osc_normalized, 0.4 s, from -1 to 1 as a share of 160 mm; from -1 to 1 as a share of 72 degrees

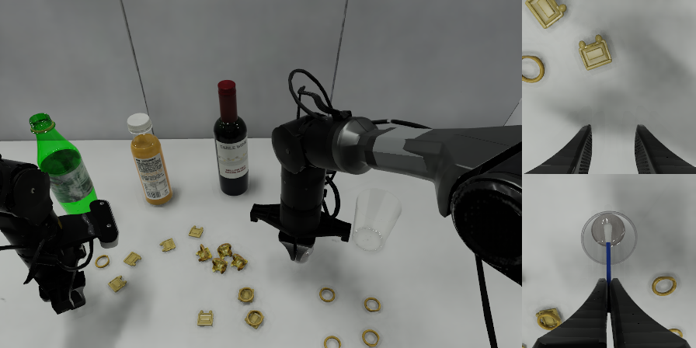R 343 -84 59, -2 -1 -100, -28 -96 2, 1. L 276 250 50, -2 1 -100, -87 -49 1, 30. Camera -8 -31 561, 72 1 -69, 1 -100 0

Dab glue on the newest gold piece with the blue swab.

[-0.198, 0.277, 0.068, 0.002, -0.004, 0.046, 1.00, 0.000, 0.000, 0.000, 0.000, 0.000, 0.000, 0.41]
